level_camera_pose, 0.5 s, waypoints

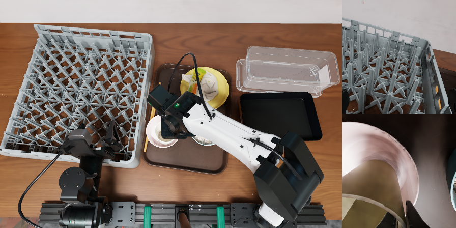R 14 715 190, -6 100 4, 100 6 2, 7. L -212 612 183, 0 13 99, 98 -22 3, 91. Camera 792, 0 94 34, 100 0 0
R504679298494600504600506502007 L447653296500513599598478503091

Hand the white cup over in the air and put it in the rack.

R504679299494600504600506502000
